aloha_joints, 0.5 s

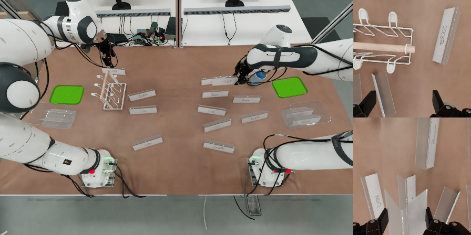R joints 5 0 10 -134 15 136 91, 486 -355 187, -1 18 -98, -100 -6 -1, 61. L joints -18 11 8 -110 -2 120 -103, 591 430 243, -1 1 -100, 100 7 -1, 89. Camera -53 22 936, 35 1 -94, -1 -100 -1
[-0.311, 0.184, 0.137, -1.916, -0.028, 2.093, -1.791, 1.00, 0.092, -0.006, 0.168, -2.339, 0.269, 2.367, 1.587, 0.68]

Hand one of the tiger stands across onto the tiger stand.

[-0.222, 0.251, 0.181, -1.850, -0.050, 2.092, -1.639, 1.00, 0.022, -0.057, 0.088, -2.385, 0.296, 2.320, 1.409, 0.24]
